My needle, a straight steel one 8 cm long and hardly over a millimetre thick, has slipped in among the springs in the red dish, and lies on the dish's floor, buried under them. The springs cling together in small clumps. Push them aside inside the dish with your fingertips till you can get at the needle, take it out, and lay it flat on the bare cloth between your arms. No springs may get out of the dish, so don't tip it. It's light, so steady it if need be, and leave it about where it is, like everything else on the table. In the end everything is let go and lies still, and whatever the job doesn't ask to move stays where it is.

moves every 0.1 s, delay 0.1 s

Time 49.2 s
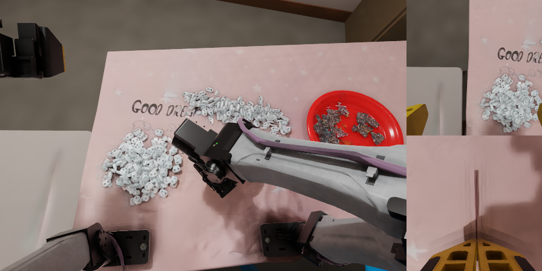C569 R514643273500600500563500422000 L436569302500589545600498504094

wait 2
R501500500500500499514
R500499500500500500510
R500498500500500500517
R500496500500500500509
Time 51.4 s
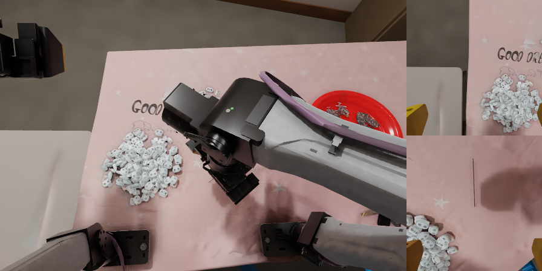C569 R514616273502600498563497422094 L436569302500589545600498504094

R499490501
R500495500
hold
hold
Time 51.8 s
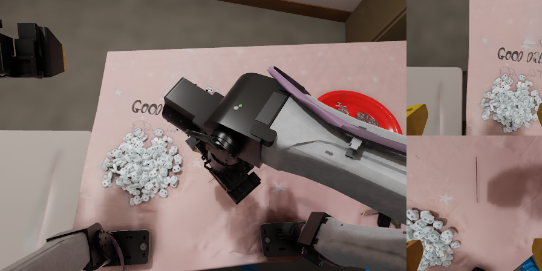C569 R513613273501600499563499422094 L436569302500589545600498504094

hold
hold
hold
hold
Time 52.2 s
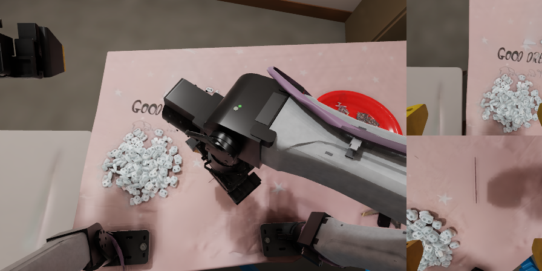C569 R513613273501600499563499422094 L436569302500589545600498504094

hold
hold
hold
hold
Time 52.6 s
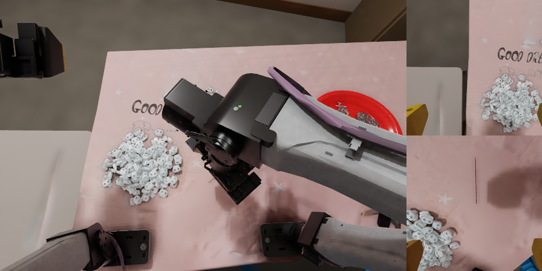C569 R514613273501600500563499422094 L436569302500589545600498504094

hold
hold
hold
hold
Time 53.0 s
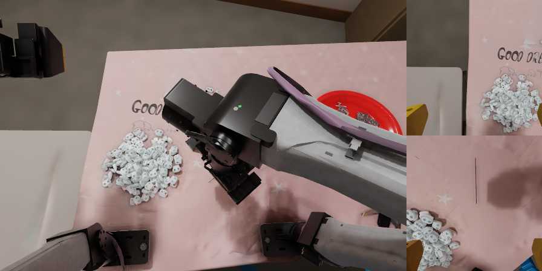C569 R514613273501600500563499422094 L436569302500589545600498504094

done
